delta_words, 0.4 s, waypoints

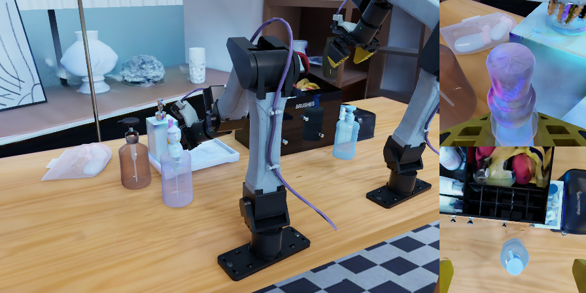R 384 199 1086, -24 87 42, 85 -2 53, 93. L -131 396 931, -79 43 43, 48 0 88, 24. Camera 503, 0 41 91, 100 0 0

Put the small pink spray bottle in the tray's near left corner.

R right 0 L left 17 down 43 near 14 ccw 6 tipleft 1 close 24
